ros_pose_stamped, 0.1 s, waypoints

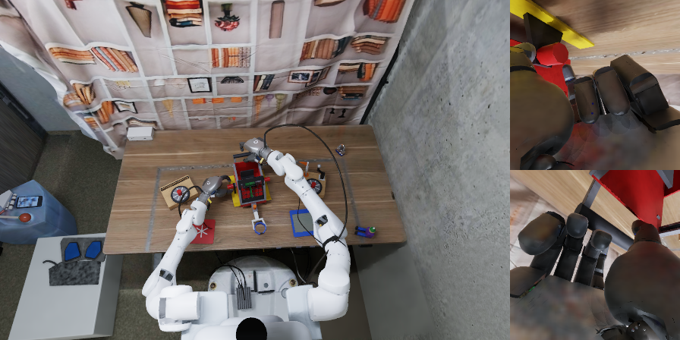R 726 24 183, 18 30 -93, -96 -16 -24, 40, tips -53 -134 240, -50 -185 240, -11 -127 173, 11 -126 167, 23 -134 140. L 623 106 53, 25 -46 -85, 96 20 18, 40, tips -76 139 221, -74 191 222, -32 149 128, -13 151 125, 2 165 111. Camera -94 9 1419, 51 -2 -86, -4 -100 0
right_pose: {position: {x: 0.7258, y: 0.0242, z: 0.1832}, orientation: {x: -0.763, y: 0.621, z: 0.025, w: 0.179}}
right_gripper: {position: 0.0401}
right_thumb: {thumb_x: -0.0528, thumb_y: -0.1336, thumb_z: 0.2402}
right_index: {index_x: -0.0496, index_y: -0.1852, index_z: 0.2397}
right_middle: {middle_x: -0.0108, middle_y: -0.1274, middle_z: 0.1726}
right_ring: {ring_x: 0.0108, ring_y: -0.1264, ring_z: 0.1665}
right_little: {little_x: 0.0228, little_y: -0.1340, little_z: 0.1397}
left_pose: {position: {x: 0.6229, y: 0.1059, z: 0.0530}, orientation: {x: 0.626, y: 0.731, z: -0.097, w: 0.254}}
left_gripper: {position: 0.0401}
left_thumb: {thumb_x: -0.0760, thumb_y: 0.1395, thumb_z: 0.2206}
left_index: {index_x: -0.0744, index_y: 0.1910, index_z: 0.2218}
left_middle: {middle_x: -0.0323, middle_y: 0.1485, middle_z: 0.1275}
left_ring: {ring_x: -0.0130, ring_y: 0.1506, ring_z: 0.1252}
left_little: {little_x: 0.0020, little_y: 0.1655, little_z: 0.1112}

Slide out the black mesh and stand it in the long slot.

right_pose: {position: {x: 0.7258, y: 0.0242, z: 0.1832}, orientation: {x: -0.764, y: 0.619, z: 0.023, w: 0.183}}
right_gripper: {position: 0.0433}
right_thumb: {thumb_x: -0.0527, thumb_y: -0.1337, thumb_z: 0.2402}
right_index: {index_x: -0.0495, index_y: -0.1851, index_z: 0.2396}
right_middle: {middle_x: -0.0108, middle_y: -0.1274, middle_z: 0.1725}
left_pose: {position: {x: 0.6222, y: 0.1067, z: 0.0504}, orientation: {x: 0.626, y: 0.732, z: -0.097, w: 0.252}}
left_gripper: {position: 0.0444}
left_middle: {middle_x: -0.0323, middle_y: 0.1485, middle_z: 0.1276}
left_little: {little_x: 0.0020, little_y: 0.1656, little_z: 0.1112}
